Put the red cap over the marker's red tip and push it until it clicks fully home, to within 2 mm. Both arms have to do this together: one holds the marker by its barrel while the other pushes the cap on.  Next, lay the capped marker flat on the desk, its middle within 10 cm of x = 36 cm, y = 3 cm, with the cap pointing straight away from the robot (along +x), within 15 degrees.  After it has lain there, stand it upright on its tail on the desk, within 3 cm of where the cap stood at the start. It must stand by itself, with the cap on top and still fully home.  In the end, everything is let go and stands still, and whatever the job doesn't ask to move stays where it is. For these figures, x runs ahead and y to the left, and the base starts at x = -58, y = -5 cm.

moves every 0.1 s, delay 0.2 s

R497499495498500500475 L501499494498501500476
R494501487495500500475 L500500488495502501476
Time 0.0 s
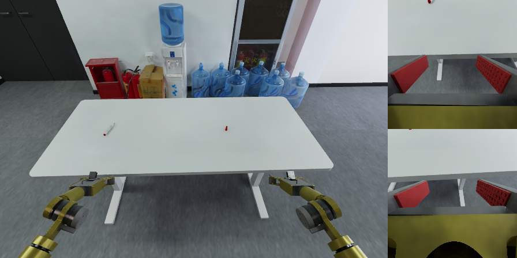C543 R608699379501567574600499500085e614644237 L391701377495567574600503503085e392644235 E500543

R495502491497500500484e521497502 L499500492497501501484
R496502492497500500500e528496503 L499500492497501501500
R497502487494498499505 L500500488495502501505
R493500487494499500500 L500499487496502500500
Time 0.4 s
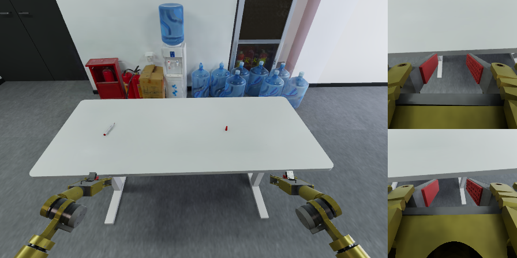C543 R606698376501570571600500499056e617644238 L392701374496571570600504501057e390644236 E500543

R493500487495500500500 L500498487496502500500
R493500486495500501500e522495505 L500499487495502501500
R494500486495500500500e526494507 L500499487495502501500
R498501492497499499500 L499500492497501501500
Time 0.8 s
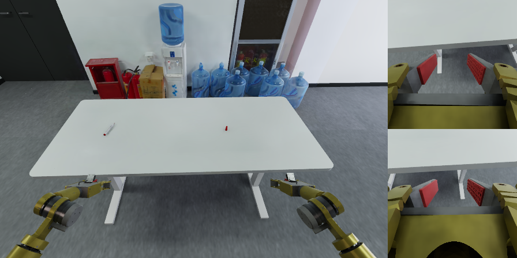C543 R604698370501575566600500499058e621643239 L393700368498576565600504498059e387643235 E500543

R496502491496499500500 L499500493497501501500
R495502487495499500500 L500500488496501501500
R494500487495500500500 L500498488496501501500
R494501486494500500500e509497507 L500499488495502501500
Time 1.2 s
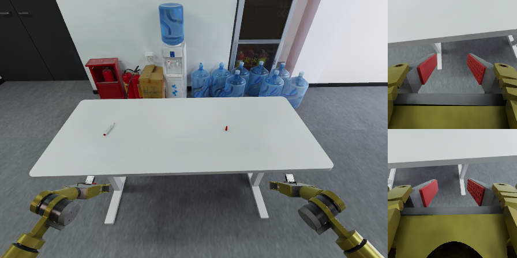C543 R602697366501579561600500499058e626642242 L393699364499580560600505495059e385643236 E500543

R493500487495500500500e511496508 L499499488495502501500
R495500486495499500500 L500499488496502501500
R494500486495499500500 L500499488496502501500
R497501492497500500500 L499500493497501500500
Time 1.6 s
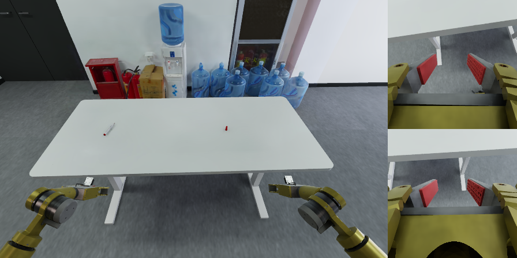C543 R599696361501583555600500499058e628641244 L394698359500584555600506492059e383642237 E500543

R495502492496500500500 L499500493497501500500
R495501487494500500500 L499499488495501501500
R493500487495499500500 L499498488495501501500
R493500487495499500500 L500498489496502501500
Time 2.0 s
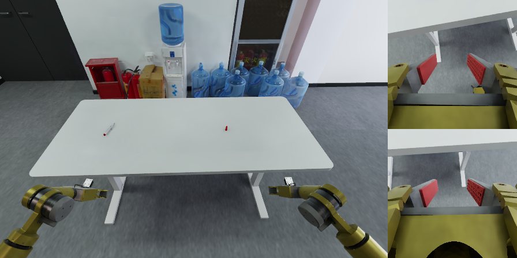C543 R598695357501586550600499499058e628641246 L395698354501587549599505489059e382642238 E500543

R494500486494500500500 L500499488496502501500
R494500486495500500500 L500499488495502501500e504501503
R493500487495500500500 L500499488495502501500e505501504
R494499487493500500500 L501497489495502500500
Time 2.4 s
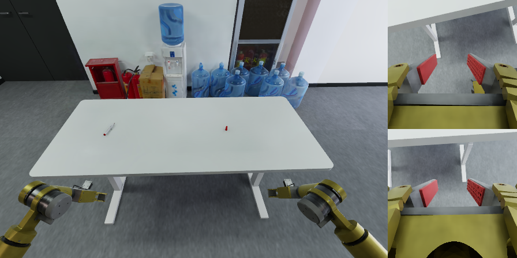C543 R595694351501590544600499499058e626641249 L396696349501590543599506486059e381642241 E500543

R494496488492499500500 L500496489493502501500
R494496488493499500500 L500496490493502501500
R494496490494500500500 L500496492494502501500
R495497490494500500500 L499496492495502501500
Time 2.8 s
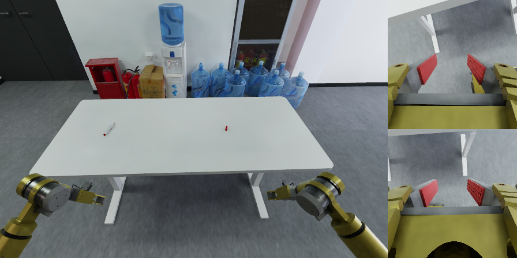C543 R593692346501594535600499500058e623641254 L397695344502594534598505481059e381641245 E500543

R497499494496500501500 L498498496497501501500
R499493496491500500500 L498493498492503502500e506495526
R499486494484500500500 L499486496485506502500e507488548
R498481500484500501500 L499481502485506501500
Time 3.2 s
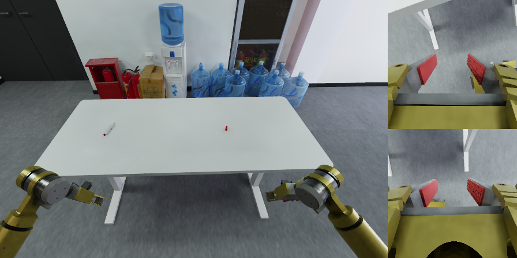C543 R590689343500596527600500500058e620639260 L397692341502597526597504477059e381640252 E500543

R499482501485499500500 L497482503486505502500
R500488501490500500500 L498487503491503502500
R500493501494500500500 L498492503495502501500
R501498499497500500500e504495508 L498498500497501500500
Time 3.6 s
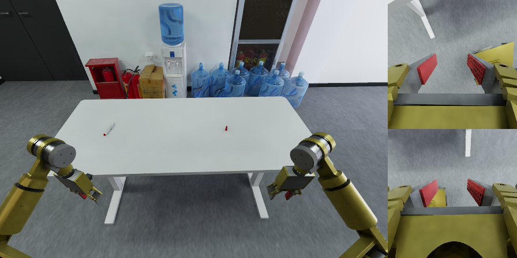C544 R590682340500600505600500499058e614634275 L397685340501600504594501467059e382634271 E500543

Re506498502
R501502498 L498502500
R501502498 L498502499
R501502498 L498502499
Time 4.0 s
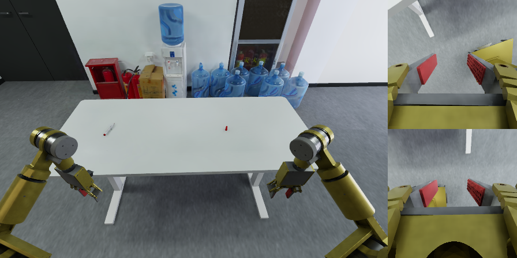C543 R590680342500600501600500500058e615631282 L397683341501600501594500466059e383631276 E500543

R500502498 L498502500
R501502498 L498501500
R501502498 L498501499
R500502498 L498502499
R501502498 L498502500
L498502500
L498502499
L498502499
L498502500
L498502500
L498502499
L497502499
L498502500
L498502500
L498502500
L498501499
L498501499
L498501500
L498502500
hold
B505501500
B510502500
B514504500
B517505500
B518506500
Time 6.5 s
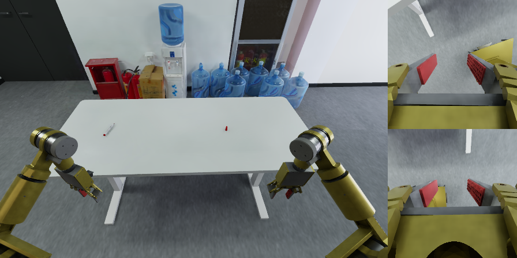C543 R590681342500600501600500500058e615631282 L397683341501600501594500466059e383631276 E500543

B518506500
B518506500
B518505500
B518505500
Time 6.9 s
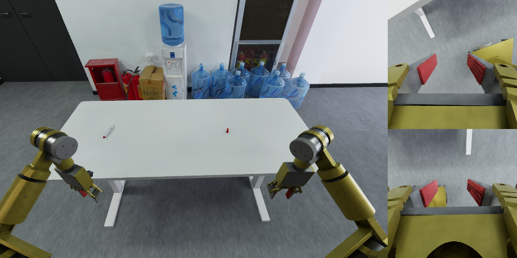C543 R587682336500600501600500500058e611632275 L394685336501600500594499466059e379633271 E500543

B518505500
B518506500
B519506500
B519506500
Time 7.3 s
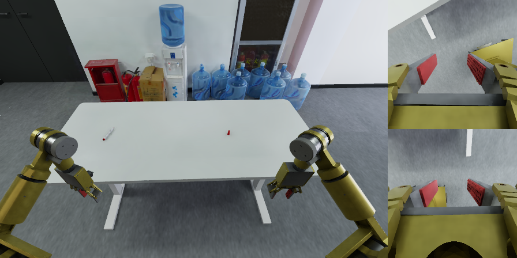C542 R587682345500600501600500499058e611632284 L394684346501600500594499465059e379632282 E500543

B519506500
B518506500
B518506500
B518506500
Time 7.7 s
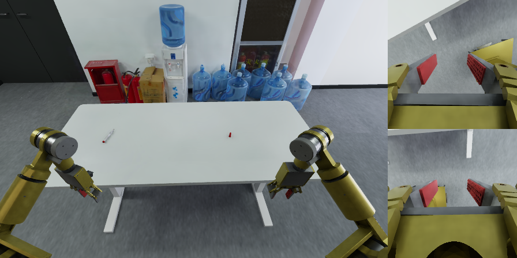C543 R586679342500600501600500500058e610629282 L393681341501600500594499466059e378629276 E500543

B518506500
B518506500
B518506500
B518505500
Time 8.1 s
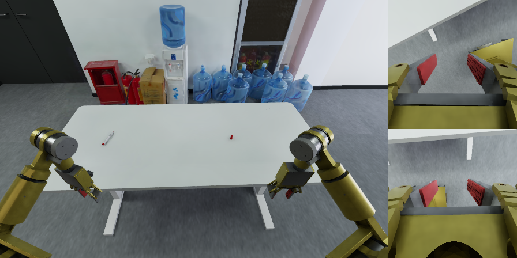C543 R586681342500600501600500500058e611631281 L393683340501600500594499466059e379631275 E500543

B518505500
B518505500
B518506500
B518506500
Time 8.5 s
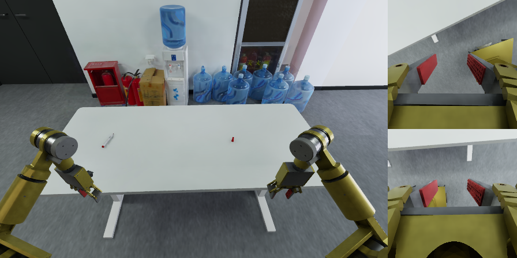C542 R586682342500600501600500499058e610632281 L393684343501600500594499465059e378632278 E500543

B518506500
B518506500
B518506500
B518506500
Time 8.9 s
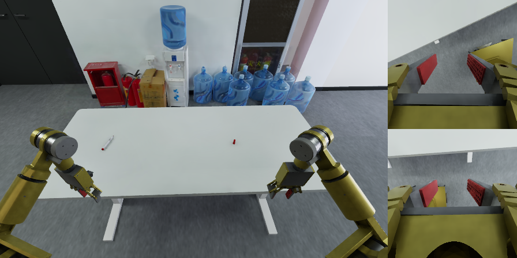C543 R591684342500600501600500500058e616634281 L398687341501600500594499466059e384634275 E500543

B518506500
B519506500
B519506500
B519506500
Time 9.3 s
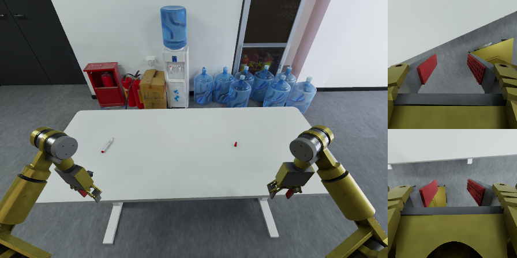C542 R588681344500600501600500500058e613631284 L395684343501600500594499466059e381631278 E500543

B518505500
B518505500
B518505500
B518506500
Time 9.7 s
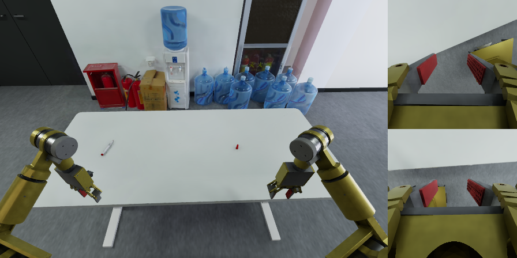C543 R590680340500600501600500500058e614630279 L397683338501600500594499466059e382630273 E500543

B518506500
B518506500
B518506500
B518506500
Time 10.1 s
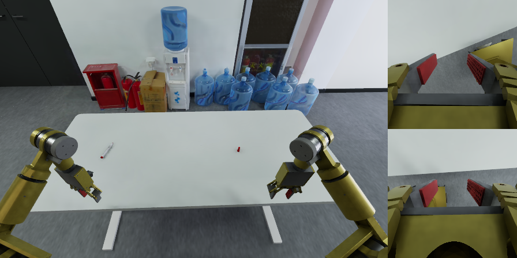C543 R587681345500600501600500500058e612630284 L394683344501600500594499466059e380631279 E500543

B518506500
B518506500
B518506500
B518506500
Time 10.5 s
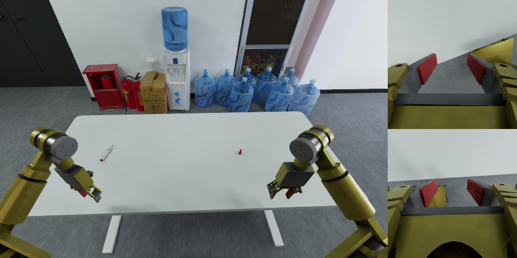C543 R590687341500600501600500500058e615636281 L397689341501600500594499466059e383637276 E500543

B518506500
B518505500
B518505500
B518505500
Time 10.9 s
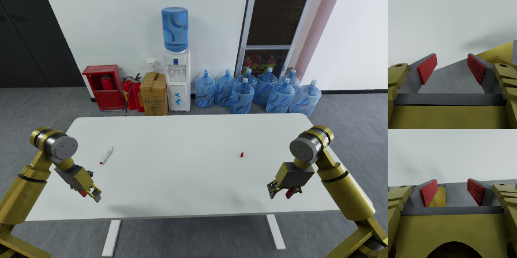C543 R589681343500600501600500500058e613631282 L396684342501600500594499466059e381631277 E500543

B519506500
B519506500
B519506500
B518506500
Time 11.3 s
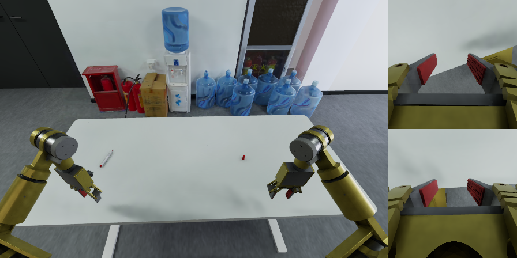C543 R588680344500600501600500500058e613630284 L395683343501600500594499466059e381631278 E500543

B518506500
B518506500
B518506500
B518506500
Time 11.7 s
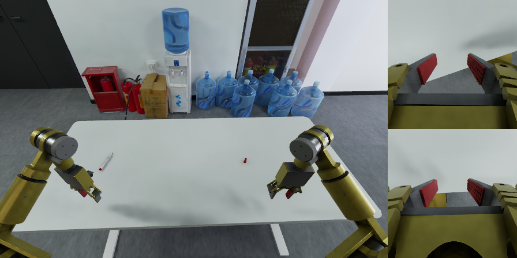C543 R589676340500600501600500500058e613626279 L396679340501600500594499466059e381627275 E500543

B518506500
B518506500
B518505500
B518505500
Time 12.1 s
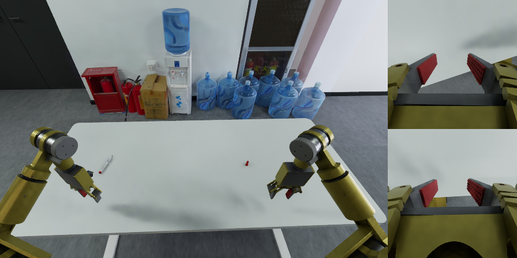C543 R590677343500600501600500499058e614627282 L397680344501600500594499465059e382627279 E500543

B518505500
B518506500
B518506500
B518506500
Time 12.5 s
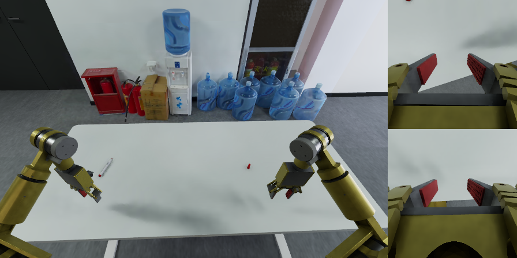C543 R587678344500600501600500500058e611628283 L394680343501600500594499466059e379628278 E500543

B518506500
B518506500
B518506500
B519506500
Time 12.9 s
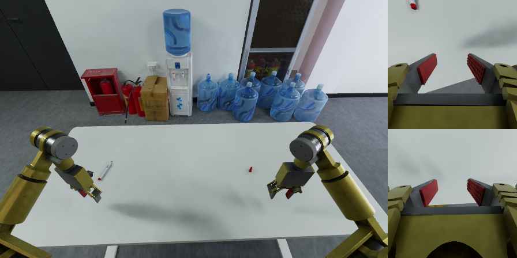C544 R587681338500600501600500498058e610630277 L394683342501600500593499464059e378631277 E500543

B519506500
B519506500
B518506500
B518505500
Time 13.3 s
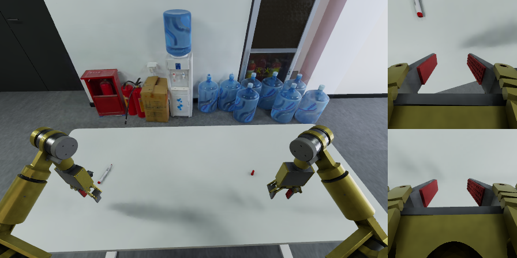C543 R587680342500600501600500500058e611630281 L394682341501600500594499466059e379630276 E500543

B518505499
B518505500
B518506500
B518506500
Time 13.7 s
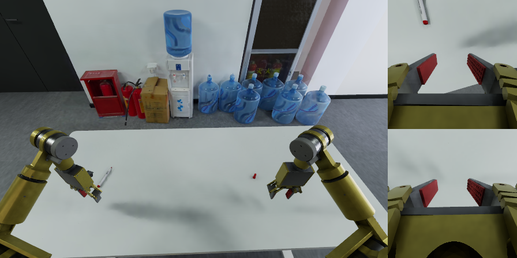C542 R587680345500600501600500499058e611630284 L394683347501600500594499465059e379631282 E500543

B518506500
B518506500
B518506500
B518506500
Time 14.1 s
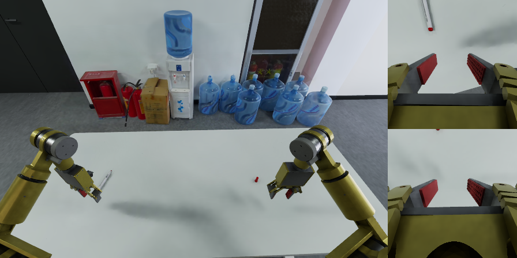C543 R590683344500600501600500500058e614633283 L397686343501600500594499466059e382634277 E500543

B518506500
B518506500
B518506500
B518506500
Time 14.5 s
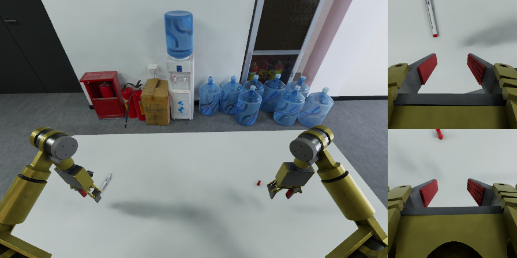C543 R592682345500600501600500499058e616632284 L399685345501600500594499465059e384632280 E500543

B518505500
B518505500
B519505500
B519506500
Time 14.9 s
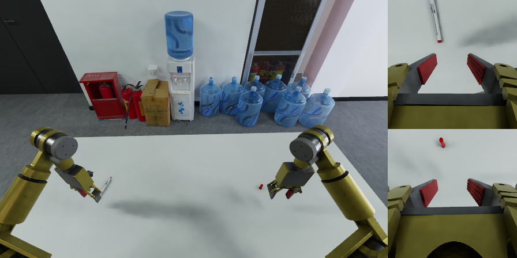C543 R586681340500600501600500499058e611631279 L393684340501600500594499465059e379632275 E500543

B519506500
B518506500
B518506500
B518506500
